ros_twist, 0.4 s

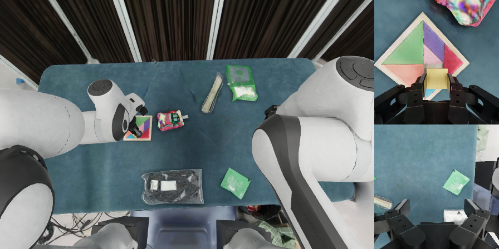R 328 -239 300, 0 1 -100, -100 -4 0, 85. L 428 214 39, -6 -7 -100, -67 -73 10, 31. Camera 160 -13 851, 36 1 -93, 4 -100 1

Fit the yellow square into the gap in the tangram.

right_twist: {linear: {x: 0.000, y: 0.000, z: 0.000}, angular: {x: 0.00, y: 0.00, z: 0.00}}
right_gripper: {position: 0.085}
left_twist: {linear: {x: 0.002, y: 0.000, z: -0.008}, angular: {x: 0.00, y: 0.00, z: 0.00}}
left_gripper: {position: 0.000}
